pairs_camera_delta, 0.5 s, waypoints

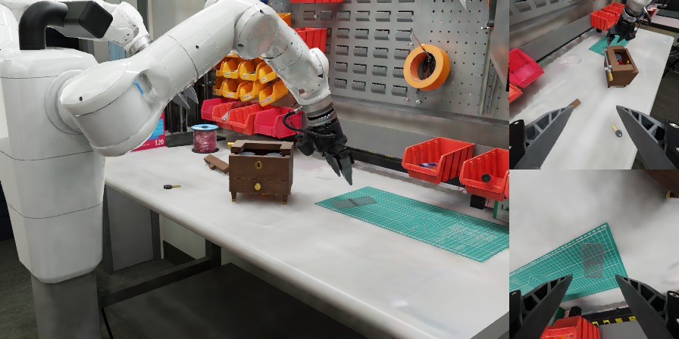R 226 15 1358, 37 86 35, -24 -27 93, 69. L -181 -182 1527, 65 76 4, -25 27 -93, 68. Camera 471, 0 -96 -28

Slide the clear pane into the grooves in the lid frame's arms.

R: position x=+20 y=+64 z=+21 rotation rx=-0.1 ry=+0.4 rz=-0.5 grip=+1 | L: position x=+0 y=+0 z=+0 rotation rx=+0.0 ry=+0.0 rz=+0.0 grip=-1
